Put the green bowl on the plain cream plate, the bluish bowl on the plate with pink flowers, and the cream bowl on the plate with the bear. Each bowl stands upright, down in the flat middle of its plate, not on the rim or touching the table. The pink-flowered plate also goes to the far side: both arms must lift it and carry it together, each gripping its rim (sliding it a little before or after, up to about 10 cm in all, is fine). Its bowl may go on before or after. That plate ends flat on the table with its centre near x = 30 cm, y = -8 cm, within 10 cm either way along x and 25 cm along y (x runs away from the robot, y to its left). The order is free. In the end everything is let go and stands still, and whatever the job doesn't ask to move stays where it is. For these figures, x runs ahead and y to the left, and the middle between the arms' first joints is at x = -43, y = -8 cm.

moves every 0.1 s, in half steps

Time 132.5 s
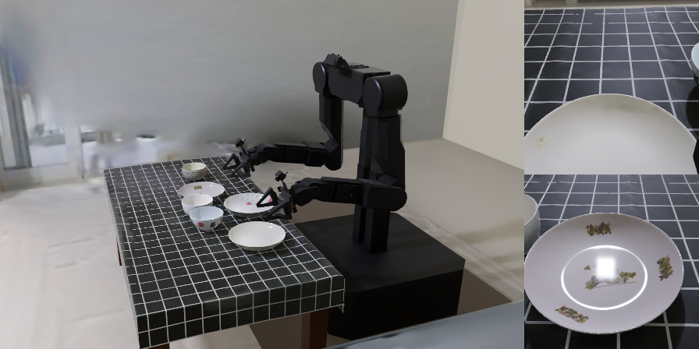C520 R462678746414539466464501593099e570673798 L498673638411533468466501594099e615673669

R493500489501500496500
R488500478502500491500 L498496499
R470488456502500485485 L499496496
R461490434503500479485
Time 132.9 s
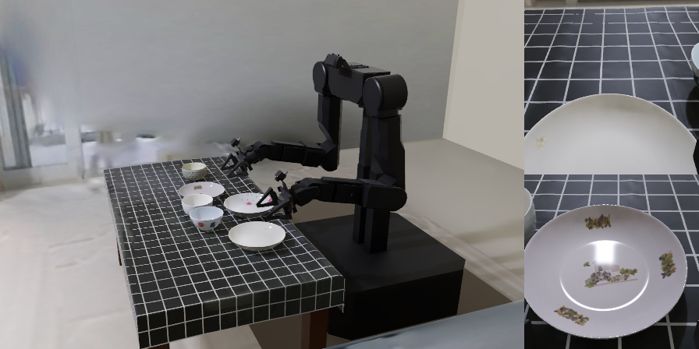C520 R459678743418548468465501594088e565674795 L498673638411533468466501594099e615673669

R468490434500498485493
R470496436502498483488
R469506438506500476488
R462498427503498479493
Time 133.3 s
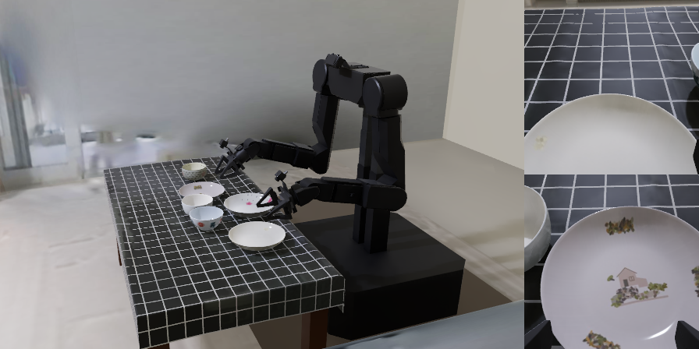C520 R453676732425559470465504594070e553673785 L498673638411533468466501594099e615673669

R460490422503498479488e415484446
R464500429505498474488e415478453
R464498429506496478493
R469498440503498481490
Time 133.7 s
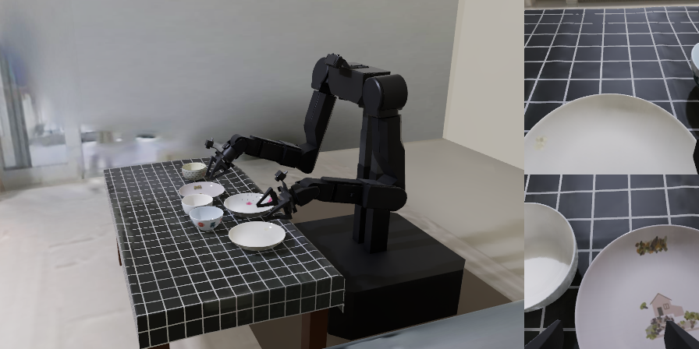C520 R445674721435571471466507594056e538670776 L498673638411533468466501594099e615673669

R480504443502498483490
R484506455502498485494e453478478
R486504462503498489500e454478490
R488502470504496493500
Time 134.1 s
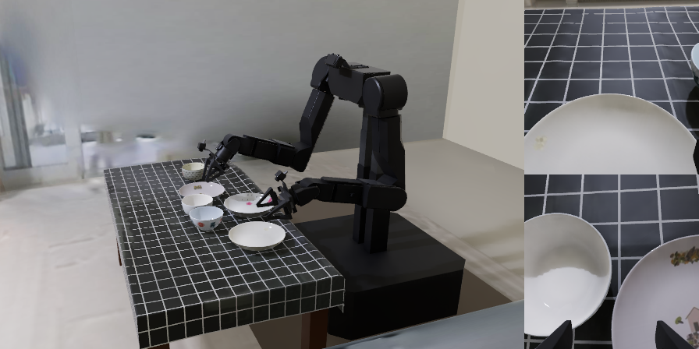C520 R443674713442576470465510593047e530666770 L498673638411533468466500594099e615673669

R487504489506500492500
R491506496505500495500
R491502490503500497500
R492502486503500495500e472486505
